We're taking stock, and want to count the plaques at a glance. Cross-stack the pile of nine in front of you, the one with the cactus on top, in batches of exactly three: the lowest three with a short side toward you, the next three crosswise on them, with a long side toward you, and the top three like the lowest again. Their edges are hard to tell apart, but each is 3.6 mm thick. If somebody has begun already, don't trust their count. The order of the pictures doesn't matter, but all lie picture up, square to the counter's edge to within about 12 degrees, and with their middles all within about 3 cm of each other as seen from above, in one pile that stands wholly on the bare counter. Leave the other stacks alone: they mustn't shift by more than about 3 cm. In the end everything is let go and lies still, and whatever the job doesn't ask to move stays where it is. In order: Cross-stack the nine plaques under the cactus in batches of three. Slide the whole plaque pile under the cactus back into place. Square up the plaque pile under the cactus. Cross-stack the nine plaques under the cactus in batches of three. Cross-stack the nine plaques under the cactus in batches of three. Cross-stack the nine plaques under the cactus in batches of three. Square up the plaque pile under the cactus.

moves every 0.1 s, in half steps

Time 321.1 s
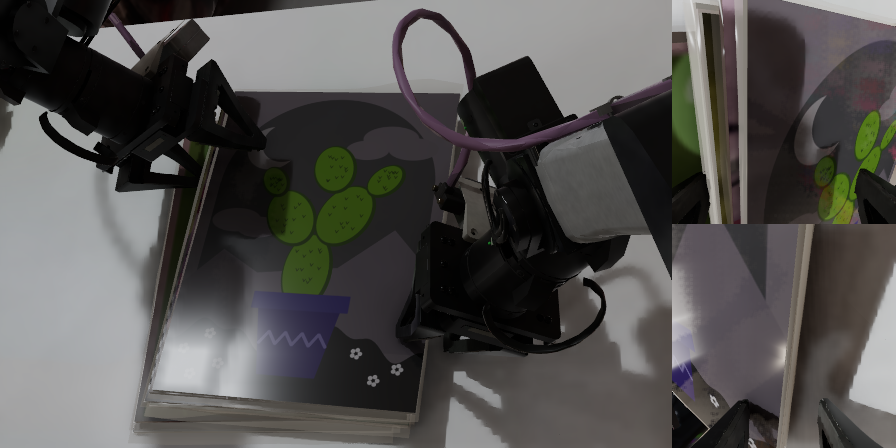C555 R481676339440580502580560493034 L443672383560580497579440494074

R474506506504510496500 L515514491494500508500
R462506504504514496500 L518512493494500508500
R460504502504518498500 L520512495492500506500
R456506501502520498500 L520510495494500504500
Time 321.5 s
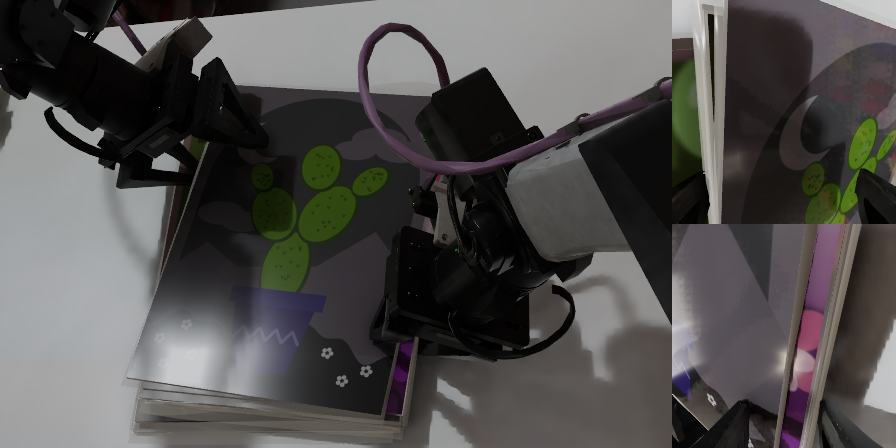C555 R476676339441581506580559490033 L444673384557582498582443495075

R452504499502520500500 L522508493494500502500
R444504499502520500500 L523506489494502500500
R444502501502520502500 L527506484492504498500
R456502505504516502500 L527506480490504497500
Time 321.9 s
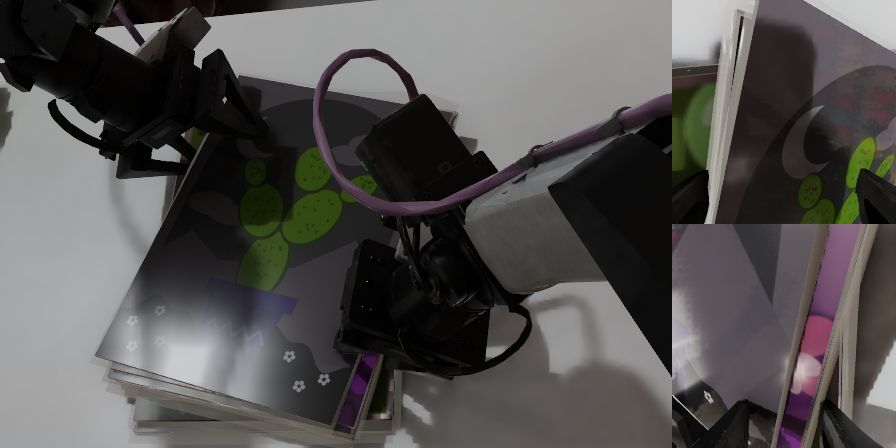C555 R469676337443582509580557483034 L443673387555583501583445494075

R460498506504514504500 L529504476488504495500
R464496508504512504500 L528502472486506495500
R466494508506512504500 L530504470486506495500
R473492510506508504500 L530502468486506495500
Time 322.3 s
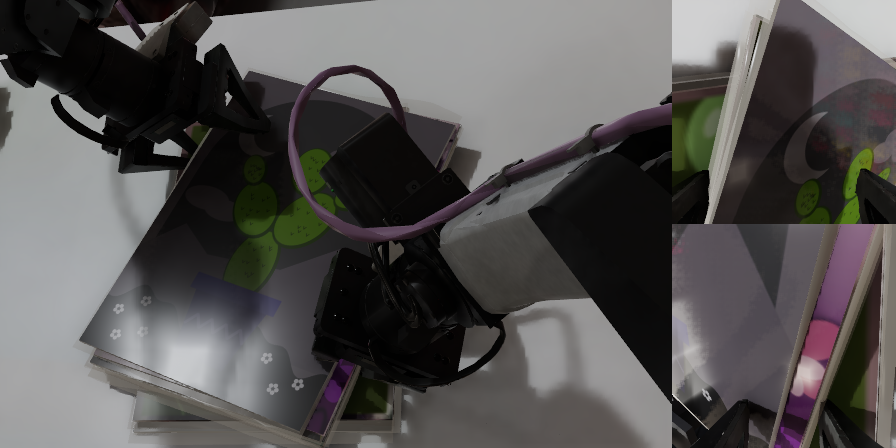C555 R466676337444582511579557479034 L443673388555584502584445494075

R473490512506508504504 L528500466484506495500
R473488512506506504500 L528500466484506495500
R473486512506506504500 L530500466484506495500
R471486510504506506500 L530500466486506495500
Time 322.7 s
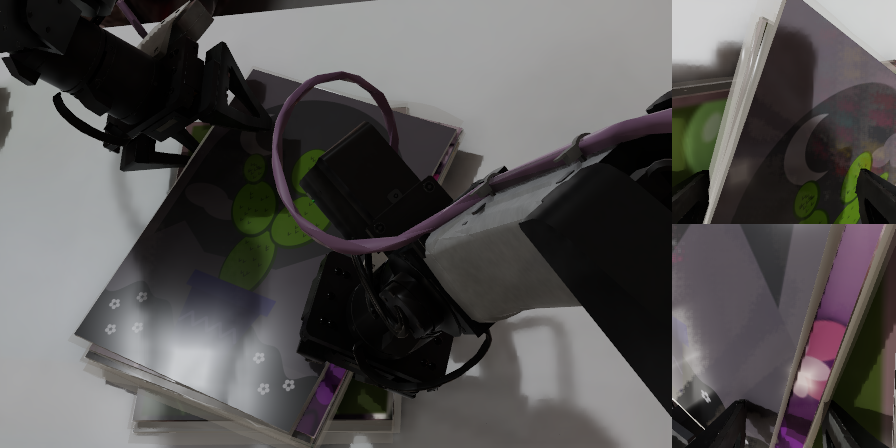C555 R464676336447583514580555476037 L444673389555584502584445494075

R467486510504506508500 L528498466486506495500
R467484510505506510500 L528498466486506495500
R469484510505504510500 L528498466486506495500
R473482510505502512500 L528498466486506495500
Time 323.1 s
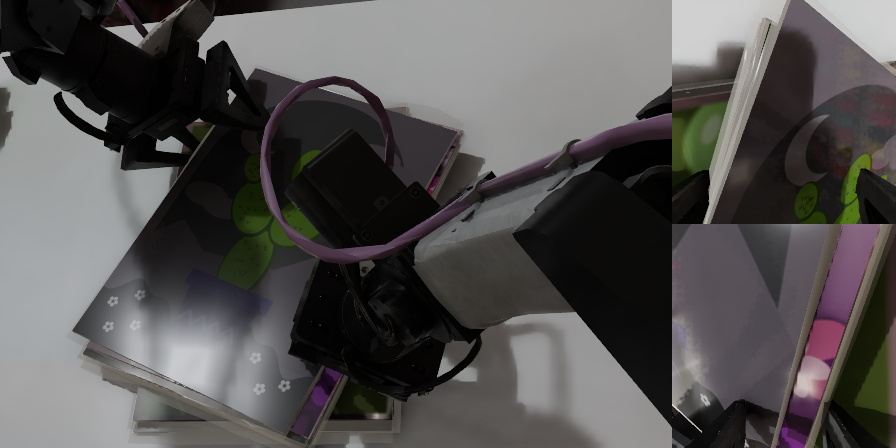C555 R463676336449584516580554474037 L444673389555584502584445494075

R475480510505500512500 L528496464486506495500
R477478509505498512500 L528496466486506495500
R500500500500500500500 L500500500500500500500
hold
R500496500
R498496498 L502502494
R498496500 L502500494
R498496500 L502500496
R498496500 L502500496
R498496500 L502500496
R498496500 L502500496
R498496500 L502500496
R498496500 L502500496
R498496500 L500500496
R498496500 L500500496
R498496500 L502500496
R498496500
R514486493 L484490503
R531476486 L466480508
R541440484 L459446510
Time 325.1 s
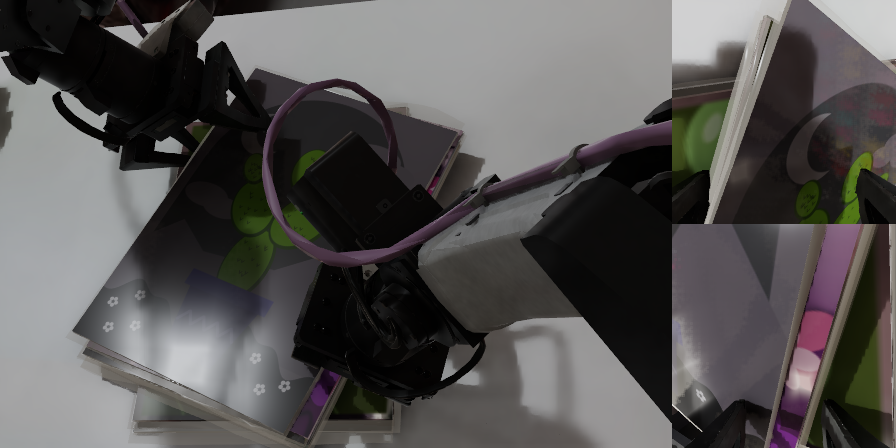C555 R465675335450585515581552473037 L443673388554584501584446494075

R543406483 L453414513
R529412518504492506500 L460400494504496500493
R517434549508482508500 L470392474508492498493
R511460576510474507490 L473400446510486497483
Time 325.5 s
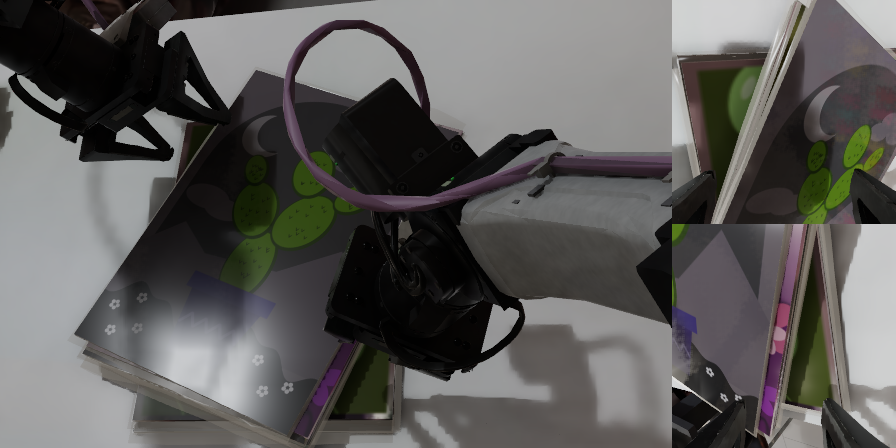C555 R473668337453587514583549473035 L436665385553585499585447499066

R509474582510466507490 L468418430508480498487
R507476580511462509494 L470436430506476500493
R503472584515460511493 L472452434506476500487
R503470586515458513494 L472460440508474500487
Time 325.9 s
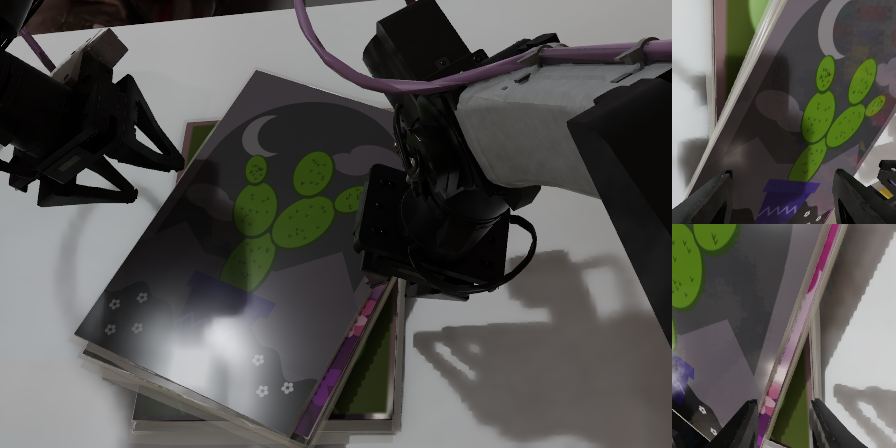C555 R477669349454588507587547485024 L431660370550587500586450509048

R503470584515458513500 L475466445512474499492
R505470586515460511493 L475472447512472499487
R507470584515460511493 L477478449514472497487
R509470582515460511500 L477484451514472497492
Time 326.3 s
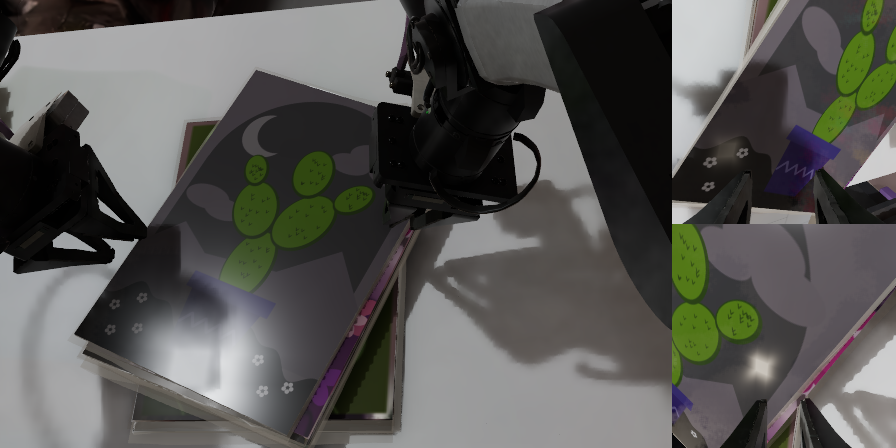C555 R479670363453588503588547502016 L426661356547588504586453519031

R511474581513460511494 L477490451514472497486
R513474577511462511494 L477494453514472497487
R513474577511462511500 L477498453512472497493
R507474550509472512500 L487492479512478495500
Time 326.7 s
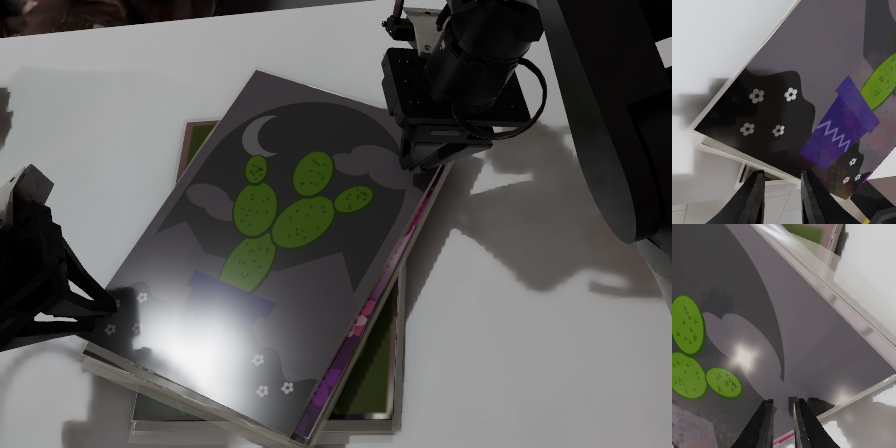C555 R482670376454589498587546518010 L421664343544590508585456528018

R507474550509472512500 L487494479512478495489
R509474554507472510500 L484502471512476497489
R511474576509470510500 L479510451512474497495
R511476555509476512500 L484500471512478495500
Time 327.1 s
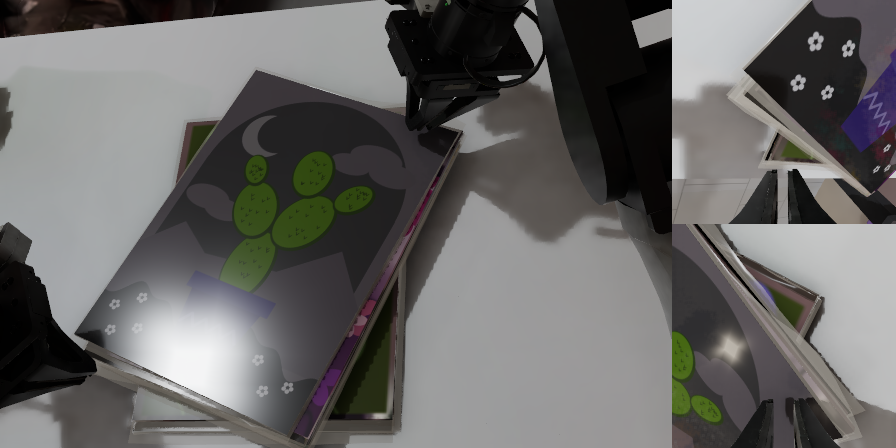C555 R484671387454589495584545530010 L418668333542590512584457534005

R512476537505480510491 L489496485512478495495
R512476529503480510491 L489498487508478498495
R504484530505486510500 L491508490508484498500
R503496518505492510500 L494512502508486496500
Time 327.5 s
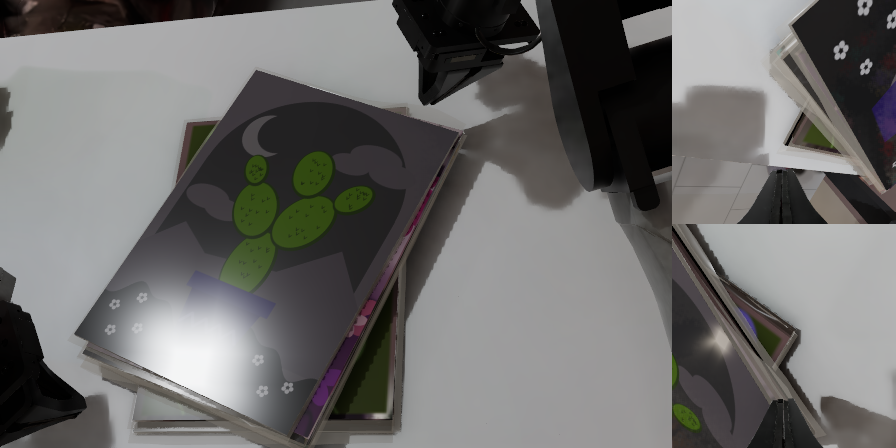C555 R486671391455589492581544538000 L416670328540591514582458540000

R502508502498494508500 L499520514510490495500
R498516504498496508500 L507520520512494493500
R496522506498496508500 L512516525513496491500
R497518512500498508500 L514512527515496491500
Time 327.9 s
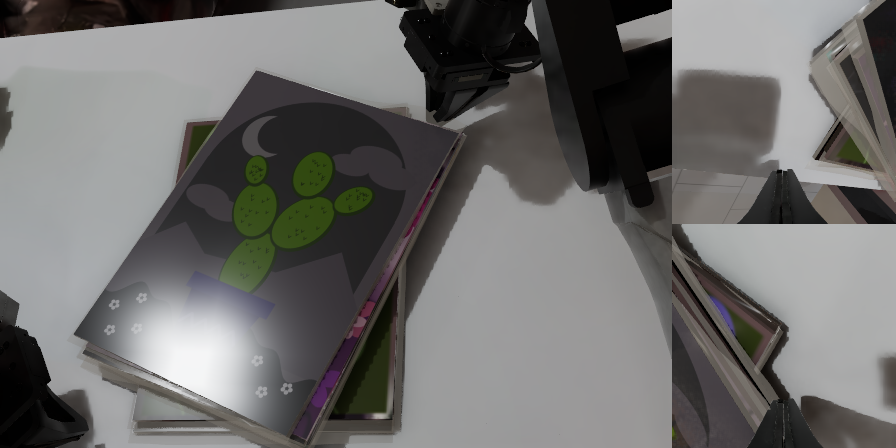C555 R487677390456589487581545538000 L414677327538592513582460542000

R495500516505498510500 L516500529517496489500
R495494518507500510500 L516496529515496489500
R495492518507500510500 L518494531515496489500
R493490518507502510500 L516492529515496491500
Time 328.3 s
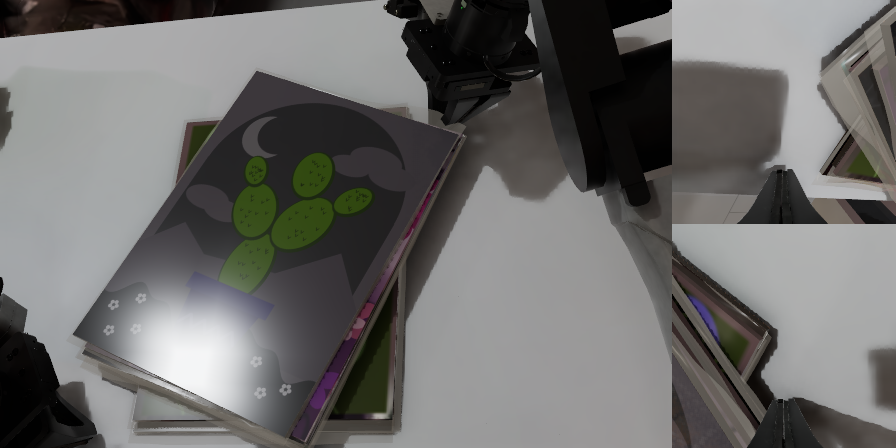C555 R487680389457589485581545538000 L415679328539591514581459542000

R493494518507502510500 L514492525513496491500
R493496518507502510500 L512492525513498491500
R495498518507502510500 L512494525513498491500
R495500516507502510500 L511496523513498491500
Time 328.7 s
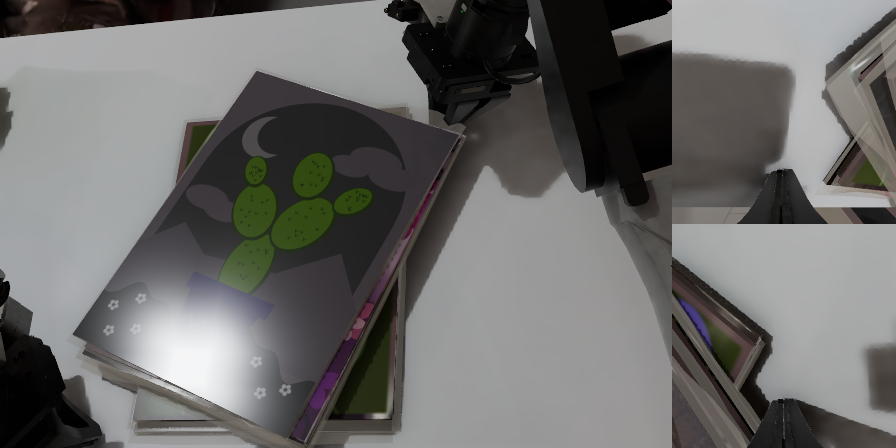C555 R487681390457589486581545538000 L415681328539591514581459542000

R495500516505500510500 L511498519512498491500
R495502514502500508500 L507500518512498493500
R495502514502500508500 L505498516510498495500
R495502514504500508500 L503498514508496496500
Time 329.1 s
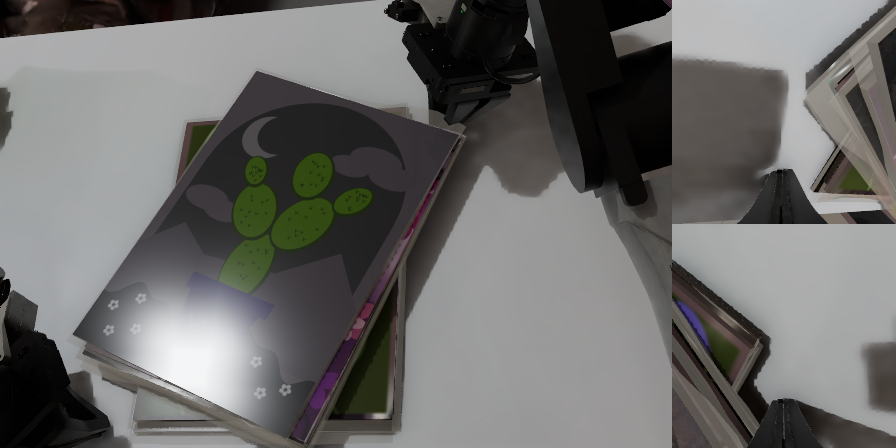C555 R487681390457589485580545538000 L417681330542589518580455540000

R495502514504500508500 L499498510506496498500
R495502514504500508500 L496498508506496498500
R495502516504500508500 L496498508506496500500
R497502516504500508500 L496498508506496500500
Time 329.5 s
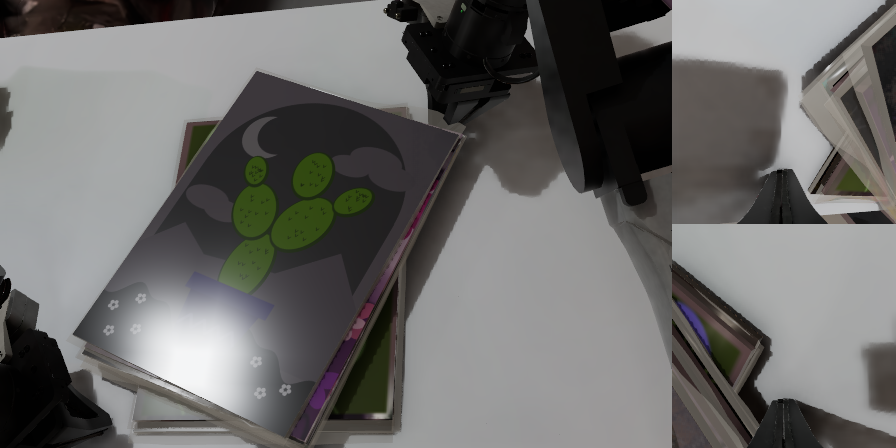C555 R486681390456589485580546539000 L417681330542589518579454540000

R495502514504500508500 L496498506
R497502510504500506500 L496498508506498500500
R499502510504500504500 L496498508
R499502510 L496498506
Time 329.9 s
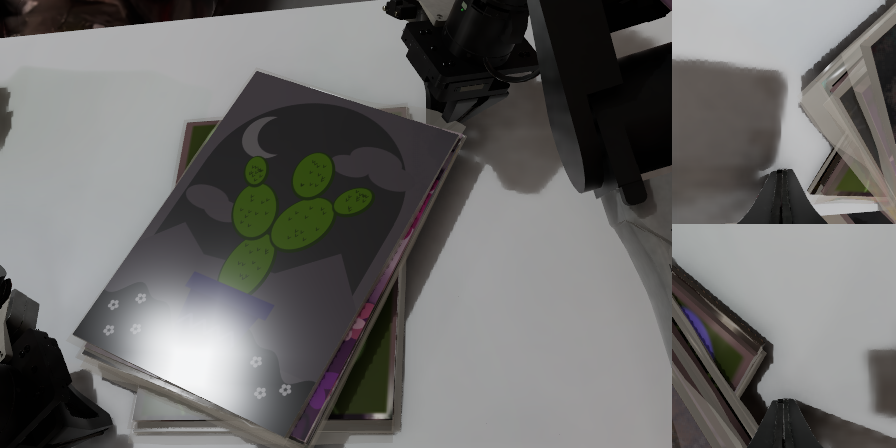C555 R486681391455588485579547539000 L417681330542589518579454540000

R498502508 L496498506
R500502508 L494500506
R500502506 L494500506
L494500506
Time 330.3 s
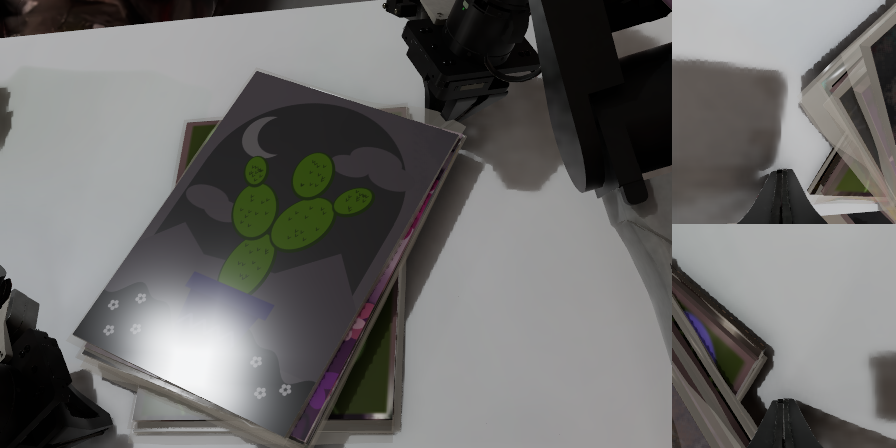C555 R486681391454587486579548539000 L417681330542589518579454540000

L496500504
L496500504
R498500494 L497498520506496500500
R491498487498498500500 L498494536508494500500
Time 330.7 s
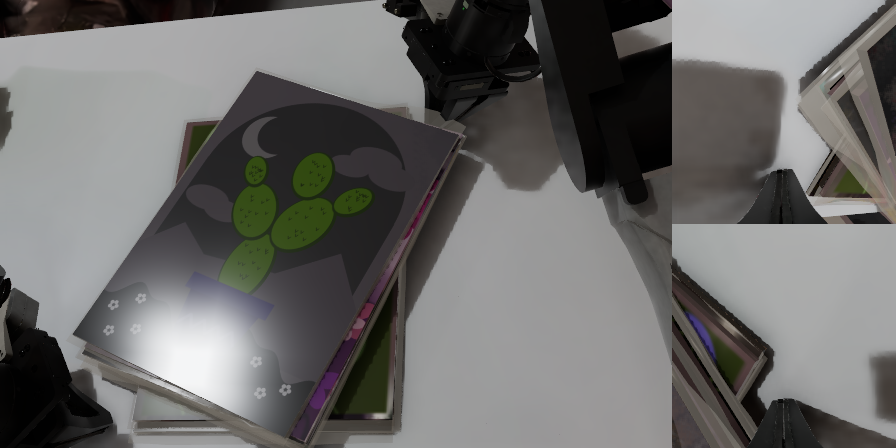C555 R486681391453587486578549539000 L417681331542589519579454541000

R486498475496496498500 L507492546508496500500
R486496465492494494500 L515486551508500500500
R489496455492496492500 L511486553508504500500
R493494446490498493500 L503484556508506498500
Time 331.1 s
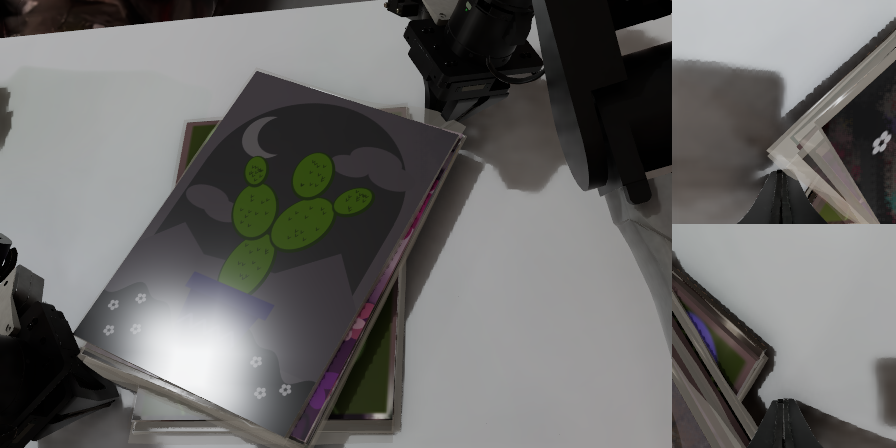C555 R486681391452587487578549539000 L418681337541589520578454542000

R502492436488504493500 L495488558508512498500
R510494433488510493500 L491494559506518500500
R517494423486514493500 L488490563508522500500
R521494419484516493500 L486484567512524499500
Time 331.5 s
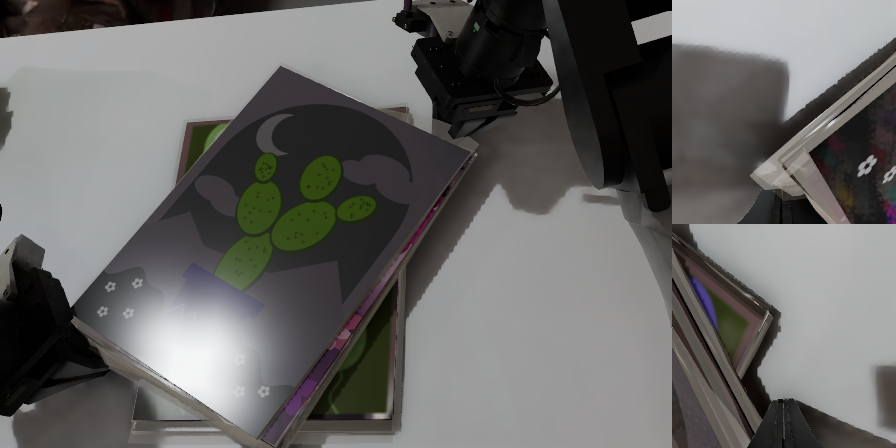C555 R487681386452587490579548538000 L416681343544588516579454540000

R517496415482518495500 L484480569514524501500
R516494403482522495500 L479478579514528503500
R521490389482526493500 L482476593514532501500
R512496405482524493500 L491474583516532501500
